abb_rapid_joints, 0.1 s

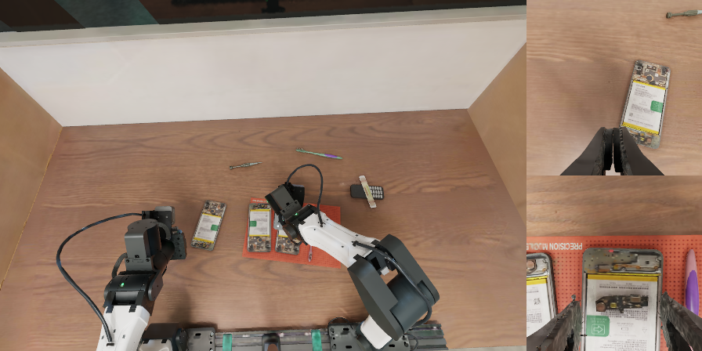R joints 34 103 58 -24 15 38, 338 -76 40, 44 -4 -90, -12 -99 -2, 57. L joints -1 50 34 -31 0 -1, 266 252 152, 69 1 -73, 1 -100 0, 0. Camera 35 3 873, 48 0 -88, -3 -100 -2
T_ROB_R: MoveAbsJ [34.1,103.2,57.6,-23.7,14.8,38.3], vmax, fine, tool0;
T_ROB_R: g_MoveTo 57.0;
T_ROB_L: MoveAbsJ [-1.4,49.9,34.4,-31.3,-0.5,-0.6], vmax, fine, tool0;
T_ROB_L: g_MoveTo 0.0;

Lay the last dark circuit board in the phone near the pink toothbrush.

T_ROB_R: MoveAbsJ [34.1,102.7,58.0,-22.7,14.4,36.3], vmax, fine, tool0;
T_ROB_R: g_MoveTo 57.7;
